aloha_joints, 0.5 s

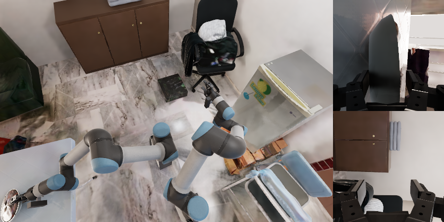R joints -148 -51 95 -213 -31 -101, 406 410 192, -3 99 -10, -1 10 99, 58. L joints -5 -38 79 -201 -88 -91, -906 196 75, -93 6 -36, -36 2 93, 48. Camera -158 -186 1177, 20 45 -87, 91 -41 0
[-0.094, -0.664, 1.382, -3.499, -1.540, -1.582, 0.56, -2.584, -0.883, 1.663, -3.721, -0.536, -1.758, 0.68]

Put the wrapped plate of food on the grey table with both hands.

[-0.094, -0.661, 1.383, -3.498, -1.540, -1.581, 0.58, -2.584, -0.883, 1.663, -3.721, -0.536, -1.758, 0.68]
